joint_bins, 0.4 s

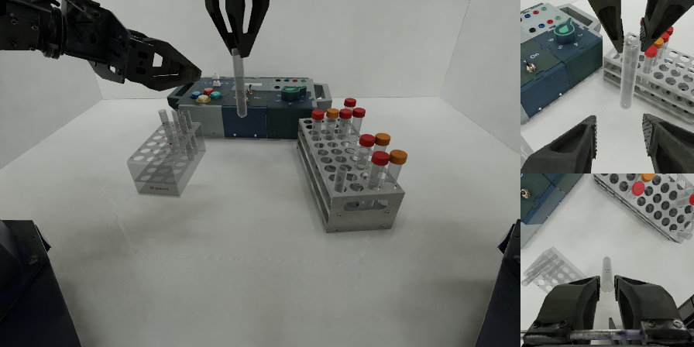R joints 51 19 -7 -2 81 102, 278 42 235, -2 -2 -100, -77 -64 3, 14. L joints -21 -27 73 57 -31 -39, 239 111 216, 58 -70 -42, -77 -64 -1, 31. Camera -117 8 313, 80 2 -60, 1 -100 -2

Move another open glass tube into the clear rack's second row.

130 136 117 127 132 130 0 121 135 126 111 131 141 123
